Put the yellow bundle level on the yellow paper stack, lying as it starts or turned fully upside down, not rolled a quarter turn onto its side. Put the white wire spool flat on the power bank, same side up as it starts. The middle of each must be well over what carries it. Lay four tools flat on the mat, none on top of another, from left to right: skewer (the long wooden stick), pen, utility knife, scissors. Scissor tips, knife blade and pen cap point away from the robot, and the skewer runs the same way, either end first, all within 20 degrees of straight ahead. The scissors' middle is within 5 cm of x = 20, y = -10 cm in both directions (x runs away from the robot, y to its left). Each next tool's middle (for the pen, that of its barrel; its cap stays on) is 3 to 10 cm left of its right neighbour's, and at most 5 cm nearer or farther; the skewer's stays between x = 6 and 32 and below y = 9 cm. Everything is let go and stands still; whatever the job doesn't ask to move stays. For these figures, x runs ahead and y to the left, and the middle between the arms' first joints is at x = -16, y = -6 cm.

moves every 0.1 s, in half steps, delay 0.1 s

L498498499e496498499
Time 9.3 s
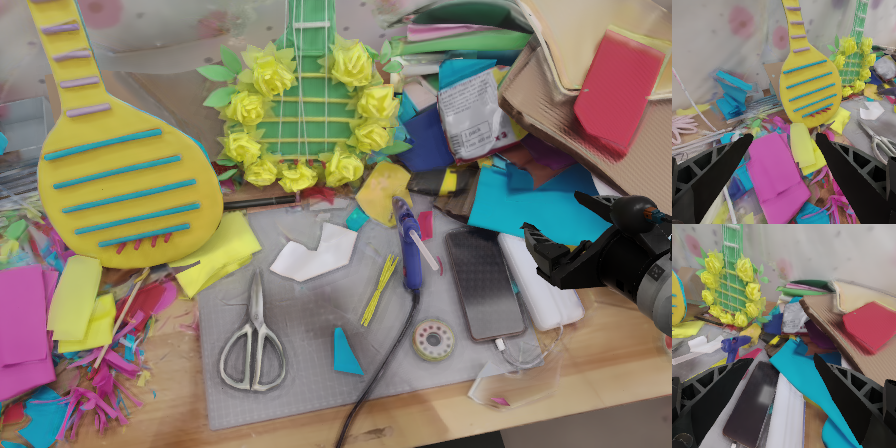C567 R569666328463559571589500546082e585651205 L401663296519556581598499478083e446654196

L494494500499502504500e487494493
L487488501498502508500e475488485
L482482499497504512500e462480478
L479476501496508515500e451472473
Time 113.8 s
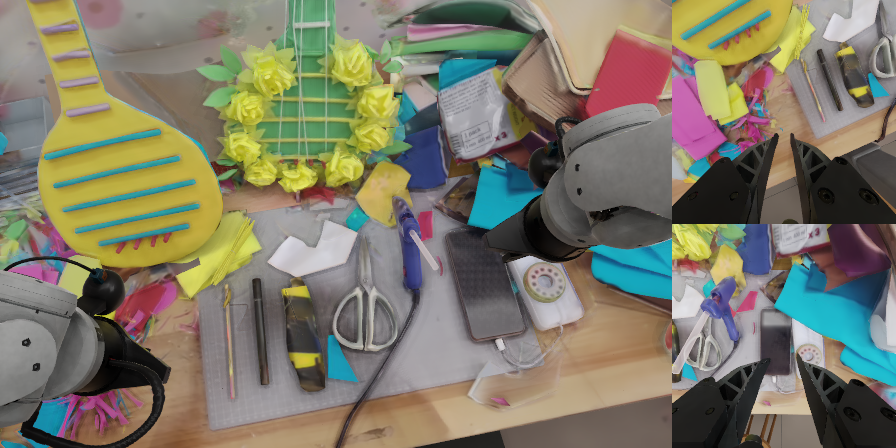C567 R562676318497599513598501520039e598545280 L447676283503599514597500477020e397571224

hold
hold
hold
hold
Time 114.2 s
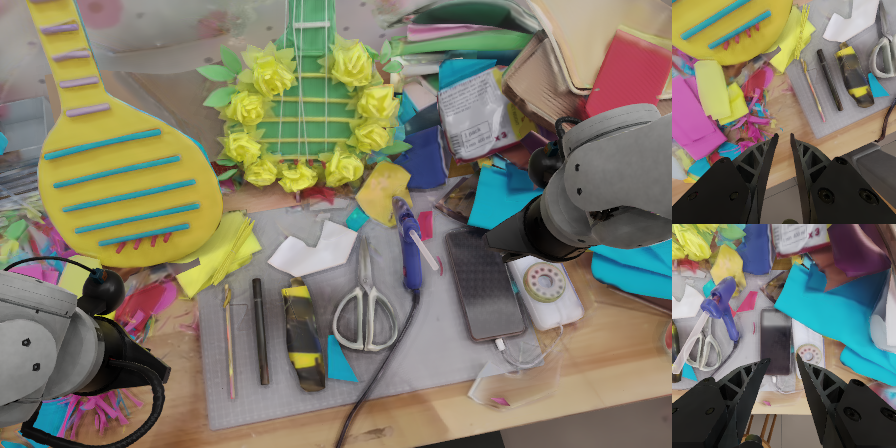C567 R562676318497599513598501520039e598545280 L447676283503599514597500477020e397571224

done
